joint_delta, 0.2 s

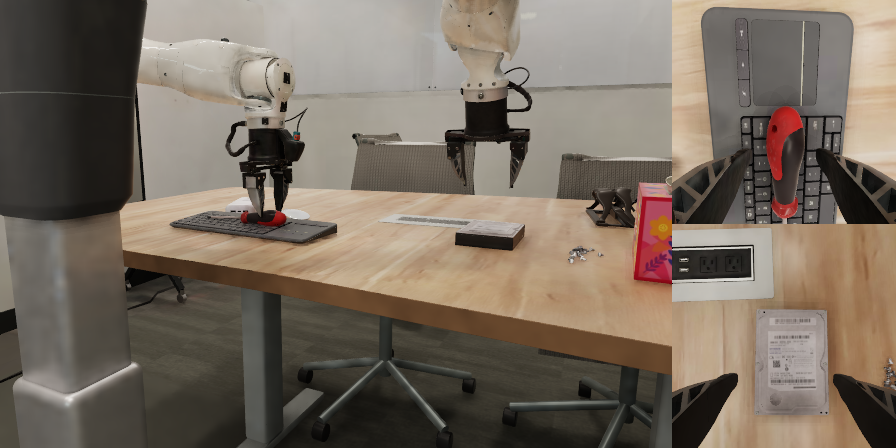R joints -6 -28 -7 -66 105 59 -14, 515 -447 113, 28 -2 -96, -7 -100 1, 82. L joints 18 -80 1 -75 4 59 -73, 416 -37 54, 1 0 -100, -99 11 -1, 57. Camera -467 -572 205, 90 39 -18, 40 -92 0

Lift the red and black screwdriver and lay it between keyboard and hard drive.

L511495502508502493509499
